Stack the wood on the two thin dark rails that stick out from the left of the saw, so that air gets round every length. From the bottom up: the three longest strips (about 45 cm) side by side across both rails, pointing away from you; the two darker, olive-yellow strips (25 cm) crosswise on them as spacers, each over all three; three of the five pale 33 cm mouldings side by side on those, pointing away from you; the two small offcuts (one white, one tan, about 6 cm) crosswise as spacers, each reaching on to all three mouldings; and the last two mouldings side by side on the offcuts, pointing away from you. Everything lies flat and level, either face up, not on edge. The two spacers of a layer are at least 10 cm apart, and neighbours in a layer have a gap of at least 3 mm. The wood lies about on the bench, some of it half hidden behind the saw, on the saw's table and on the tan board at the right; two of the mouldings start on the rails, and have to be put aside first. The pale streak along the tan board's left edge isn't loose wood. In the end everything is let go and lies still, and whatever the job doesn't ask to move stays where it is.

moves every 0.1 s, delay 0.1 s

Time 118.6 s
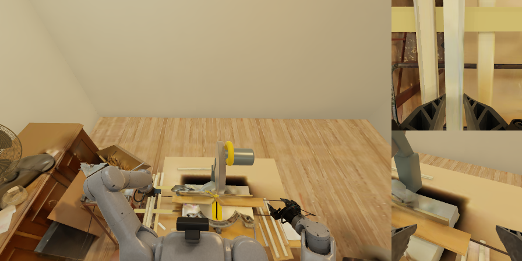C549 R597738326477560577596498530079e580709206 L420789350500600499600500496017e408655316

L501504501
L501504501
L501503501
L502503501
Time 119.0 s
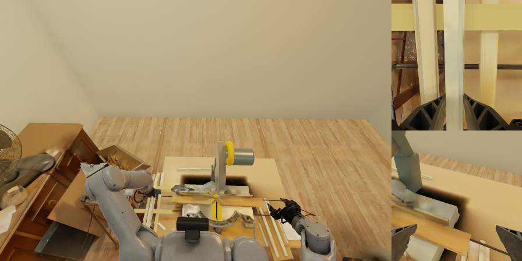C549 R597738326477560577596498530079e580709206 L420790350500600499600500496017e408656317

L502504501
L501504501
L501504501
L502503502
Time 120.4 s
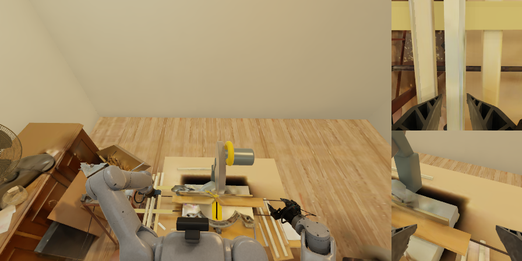C549 R597738326477560577596498530079e580709206 L420792350500600500600500496023e408657318

hold
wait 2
L502488503500501500500
L503477506500502499500
L508469523500509497500
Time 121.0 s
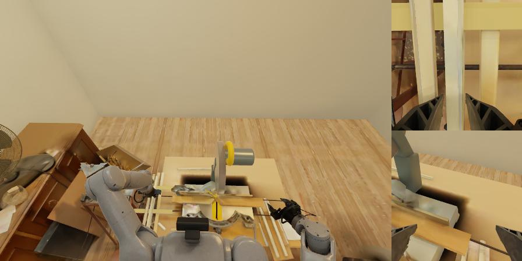C549 R597738326477560577596498530079e580709206 L420790350500600499600500495022e408656317

L511468537500515496500
L514466548501517495500
L515467547501516495500
L515469546503516495500
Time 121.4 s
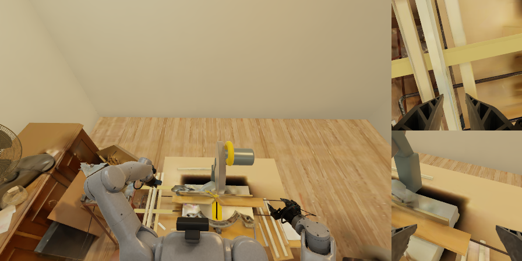C549 R597738326477560577596498530079e580709206 L424777364506600497596493474022e410654316

L515469545503517496500
L509481527502509498500e513500507
L503494511e511498504
hold
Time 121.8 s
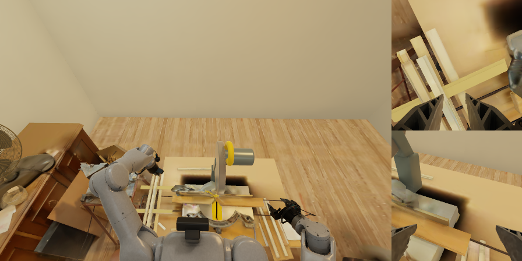C549 R597738326477560577596498530079e580709206 L428767377511599499590490458022e412655318

hold
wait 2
L501501505501502500500e502502502
L503504517504506502500e508506508
L507510533507512505500e515513516
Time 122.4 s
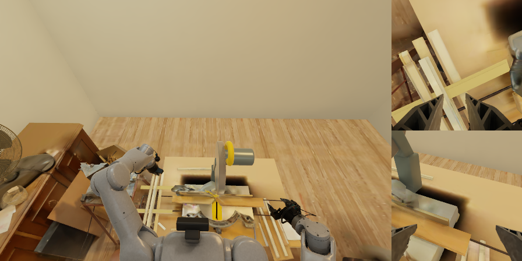C549 R597738326477560577596498530079e580709206 L428768379510600500589492456022e414655320

L515515545509518506500e523521523
L526520552510523505500e529529527
L539526554511527505500e533537528
L552532550510530504500e536544526
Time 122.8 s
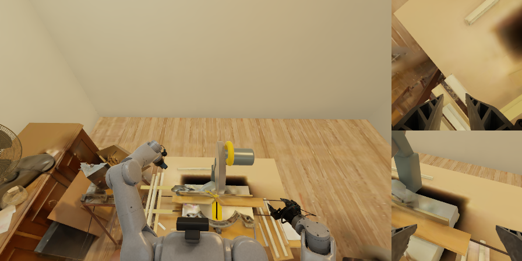C549 R597738326477560577596498530079e580709206 L434773399503599513573507432022e423664328

L565537540508532503500e539550523
L571540528506531502500e539554517
L572542515504530500500e538554511
L568542504503527500500e535553505
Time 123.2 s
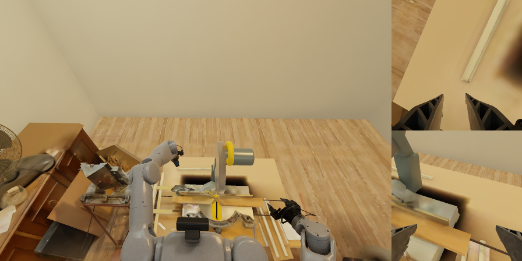C549 R597738326477560577596498530079e580709206 L458787416507597523535519408022e437683337

L559540495501523500500e531548500
L551534490500519499500e526541496
L535526491500513500500e519531495
L521515492499507499500e512518496
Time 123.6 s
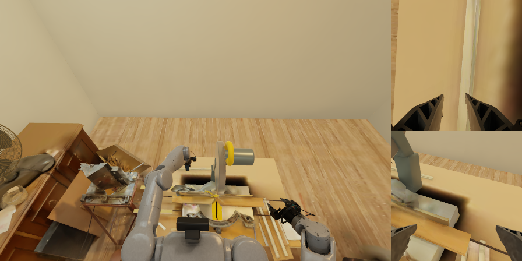C549 R597738326477560577596498530079e580709206 L480801416513597522505521402022e449700338

L509507496e504507498
L501502500
hold
hold
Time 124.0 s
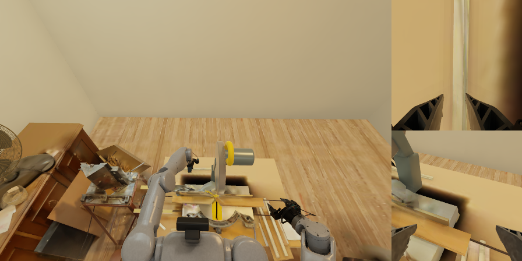C549 R597738326477560577596498530079e580709206 L484803415515597520501521402022e451704337

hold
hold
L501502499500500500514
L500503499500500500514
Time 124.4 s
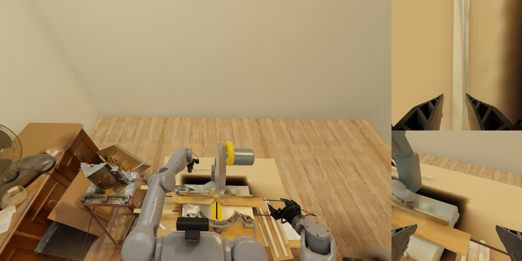C549 R597738326477560577596498530079e580709206 L484804415515597520501520402024e451705337

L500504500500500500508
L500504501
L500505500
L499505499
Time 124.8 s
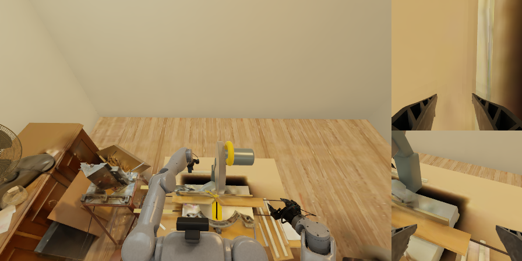C549 R597738326477560577596498530079e580709206 L484805415515597520501520402035e452706337

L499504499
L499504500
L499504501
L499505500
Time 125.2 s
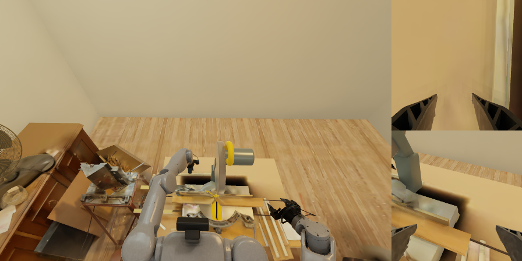C549 R597738326477560577596498530079e580709206 L484806414515597520501520402035e452708337

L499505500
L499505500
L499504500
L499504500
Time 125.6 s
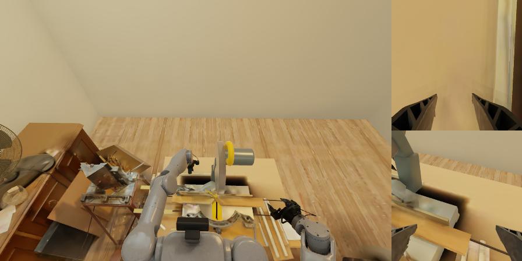C549 R597738326477560577596498530079e580709206 L484808414515597520501520402035e453710336

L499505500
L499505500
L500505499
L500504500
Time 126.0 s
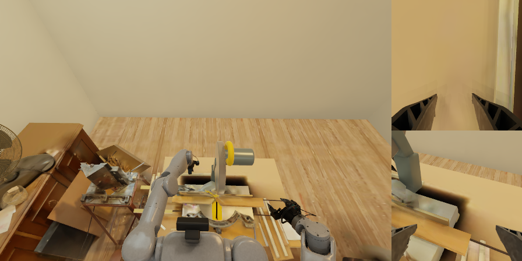C549 R597738326477560577596498530079e580709206 L484810414515597520501520402035e454712335

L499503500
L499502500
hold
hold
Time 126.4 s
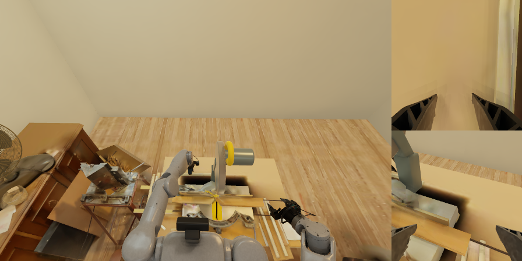C549 R597738326477560577596498530079e580709206 L484811414515597520501520402035e454713335

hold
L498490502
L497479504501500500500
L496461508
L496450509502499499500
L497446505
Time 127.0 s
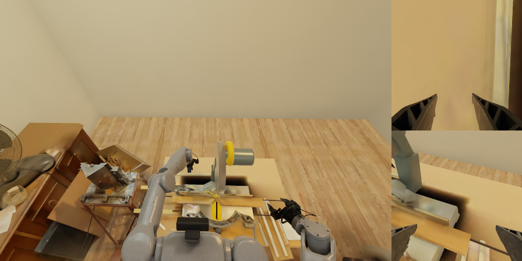C549 R597738326477560577596498530079e580709206 L483801415515597521500521402035e450703337

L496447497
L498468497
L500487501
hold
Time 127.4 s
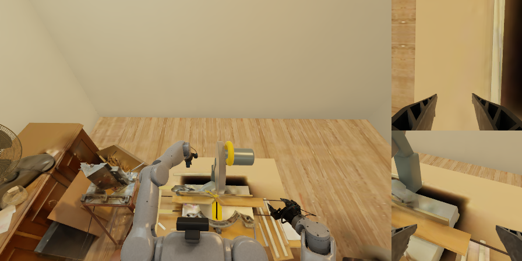C549 R597738326477560577596498530079e580709206 L482785415515596523501523403035e445687338

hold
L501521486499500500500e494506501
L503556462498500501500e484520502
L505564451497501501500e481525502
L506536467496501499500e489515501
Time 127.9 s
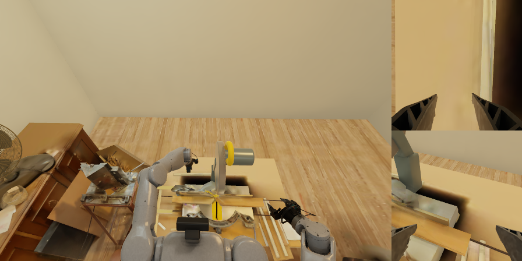C549 R597738326477560577596498530079e580709206 L482798408513596523500523403035e442690338

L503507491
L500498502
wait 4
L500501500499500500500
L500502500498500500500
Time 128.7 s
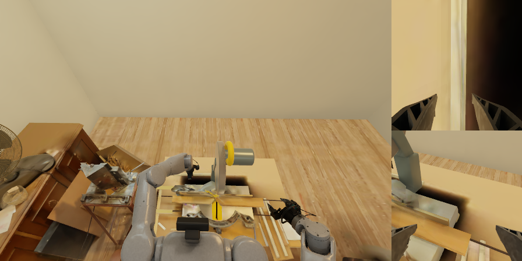C549 R597738326477560577596498530079e580709206 L484804402514597520500520402035e440694339

L500504500497501500500
L500505500496501501500
L499506501497500501500
L500506501497500500500
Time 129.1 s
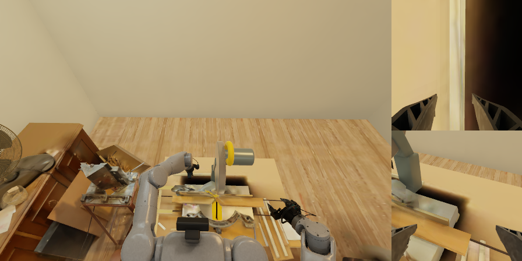C549 R597738326477560577596498530079e580709206 L484805403515598515500516401035e442696339

L499506500497500501500
L499505500498500501500
L500505499497501501500
L499505500497501501500
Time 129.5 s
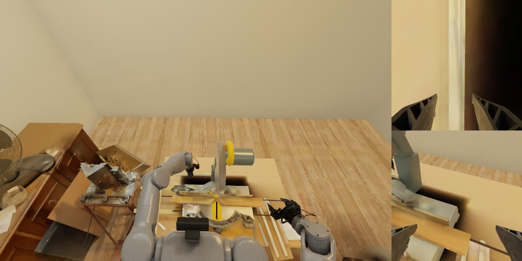C549 R597738326477560577596498530079e580709206 L484806403515598511500511401035e444700338

L499506501
L499506500
L499505499
L500505499
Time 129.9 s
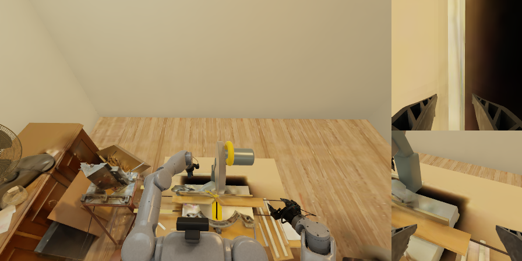C549 R597738326477560577596498530079e580709206 L484808403514599509499510400035e446703338

L500505499499500500500
L500504499
L499504500
L499505499
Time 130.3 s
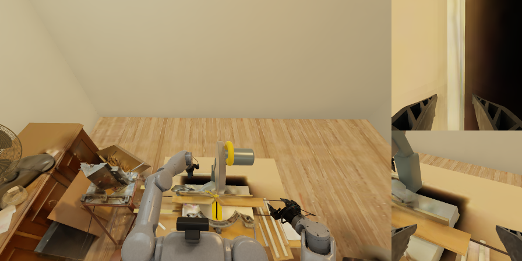C549 R597738326477560577596498530079e580709206 L484809403515599509499509400035e447704338

L499505499
L500505499
L500505499
L500504499
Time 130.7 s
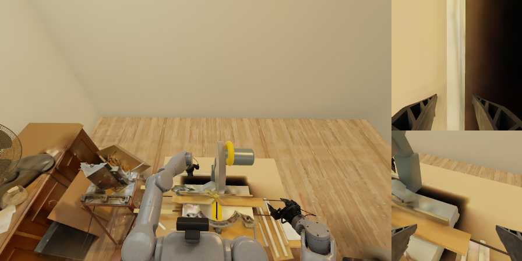C549 R597738326477560577596498530079e580709206 L484811403515599509500509400035e448706337

L499502499
hold
hold
L500500500
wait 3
L500500500500500500465
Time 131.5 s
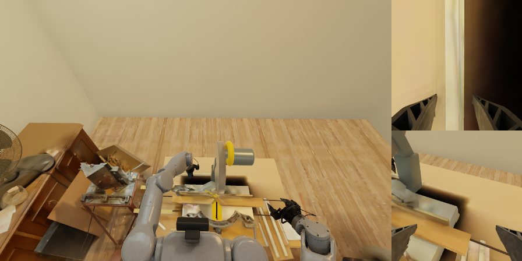C549 R597738326477560577596498530079e580709206 L484811403515599509499509400035e448706337

L500500500500500500465
L500500500500500500480
L500500500500500500484
L500500500500500500484
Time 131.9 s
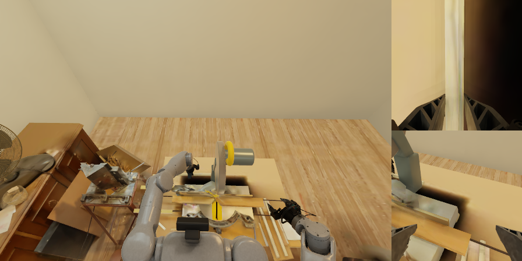C549 R597738326477560577596498530079e580709206 L484811403515599509499509400017e447705337

L500500500500500500484
L496488503500499500490
L492477506500497500490
L485459507499493499490
L481450503498490498490
L480456499501485498490
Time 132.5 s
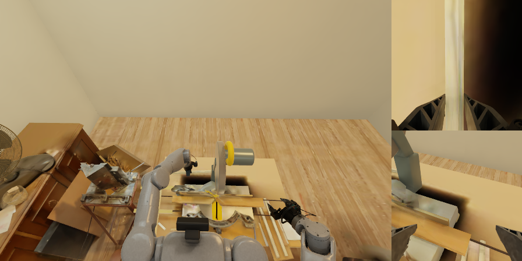C549 R597738326477560577596498530079e580709206 L479801403514599508506507400017e442697338

L482468493503482499490
L484478484502483499490
L485480485502482498490
L485481483501482497490
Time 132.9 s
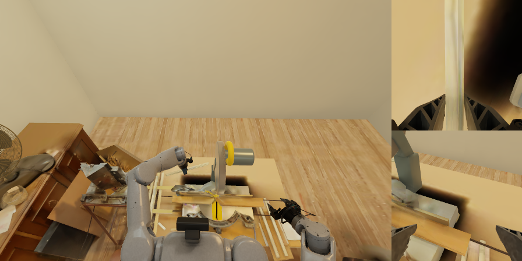C549 R597738326477560577596498530079e580709206 L471789400512598515531511405017e428684336

L484481483501482497490
L483480482501481497490
L483480481501482496490
L483479480500482496490e473481483
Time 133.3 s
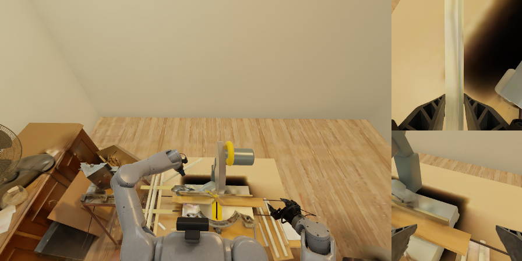C549 R597738326477560577596498530079e580709206 L464782393510598520556511418017e414679331

L482479480499481496490e478477482
L479477482500482497490
L479478480500482497490
L479478479499482497490
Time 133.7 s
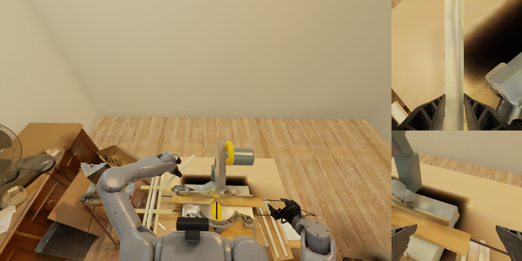C549 R597738326477560577596498530079e580709206 L457774385509597522577507436017e404672323

L480478479499482496490e480480475
L479477479499482496490e482478473
L477476479498482497490
L487485488499490498490
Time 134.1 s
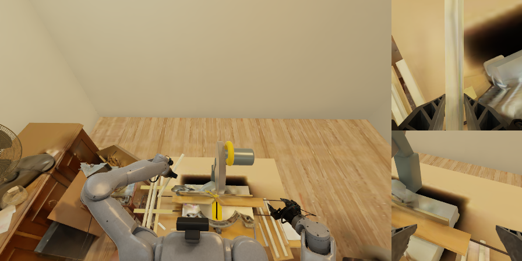C549 R597738326477560577596498530079e580709206 L449765375508597522591501459017e396666313

L497494497
hold
hold
L491509496500497501490e495504497
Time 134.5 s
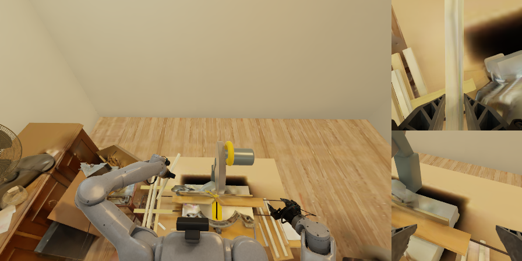C549 R597738326477560577596498530079e580709206 L447763373508597522593500464017e393665309

L472530481500490503490e485512491
L454553456497482505490e475521484
L450562433494478506490e471527479
L460553427492480505490e474526479
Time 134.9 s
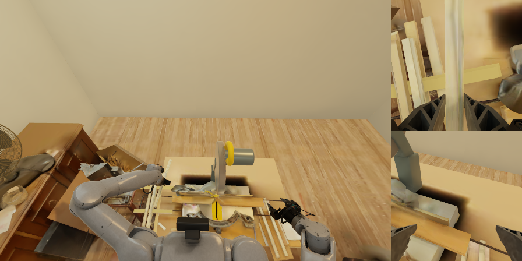C549 R597738326477560577596498530079e580709206 L434776362498597522598506482017e387669305

L477534444493487503490e483518484
L492514473496494501490e493508493
L500503493
hold
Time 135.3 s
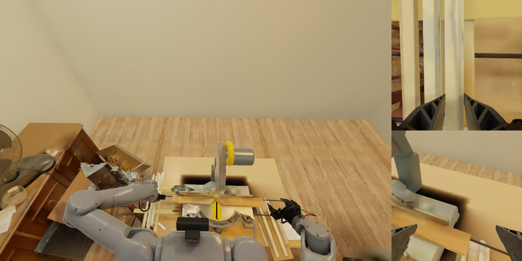C549 R597738326477560577596498530079e580709206 L426788345492599514600509497017e381676300

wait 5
L499501500
L500503500
L500504500
L500504500
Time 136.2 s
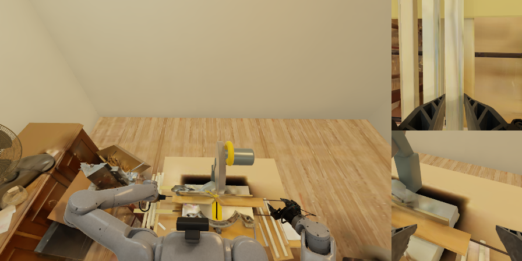C549 R597738326477560577596498530079e580709206 L427789344492599514600509498017e382676300

L500504500
L501504500
L501504501
L500504501
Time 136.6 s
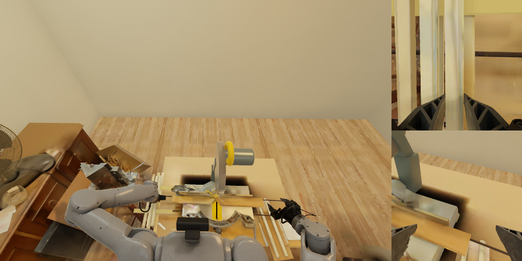C549 R597738326477560577596498530079e580709206 L427790344492599514600509498017e382676301

L500504500
L500504500
L501504500
L501502501
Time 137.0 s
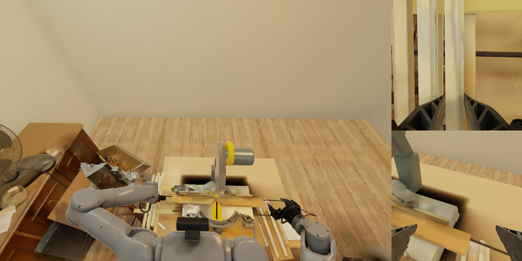C549 R597738326477560577596498530079e580709206 L427792344492599514600509498017e382677302

hold
hold
hold
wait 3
L500500500500500500514
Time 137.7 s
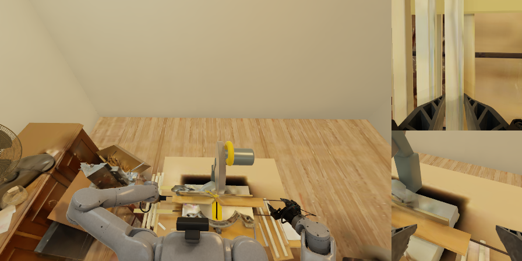C549 R597738326477560577596498530079e580709206 L427792345492599514600509498017e383677303

L500500500500500500505
hold
hold
hold
